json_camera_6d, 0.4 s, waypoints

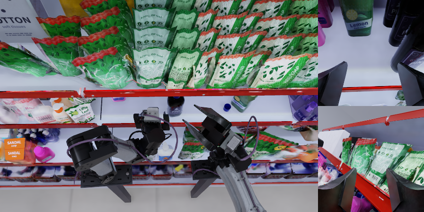R 102 30 850, -67 -43 -61, 59 -80 -9, 52. L -22 31 1178, 5 -83 55, 100 1 -8, 86. Camera 1178, 0 -42 -91
{"right": {"position": [0.102, 0.030, 0.850], "rotation": [0.451, 0.426, -0.785, 0.595, -0.799, -0.092], "gripper": 0.052}, "left": {"position": [-0.022, 0.031, 1.178], "rotation": [-0.058, -0.554, -0.831, 0.997, 0.010, -0.076], "gripper": 0.086}}

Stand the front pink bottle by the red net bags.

{"right": {"position": [0.102, 0.030, 0.850], "rotation": [0.451, 0.424, -0.785, 0.594, -0.799, -0.091], "gripper": 0.052}, "left": {"position": [-0.162, -0.019, 1.223], "rotation": [-0.059, -0.524, -0.849, 0.921, -0.356, 0.156], "gripper": 0.087}}
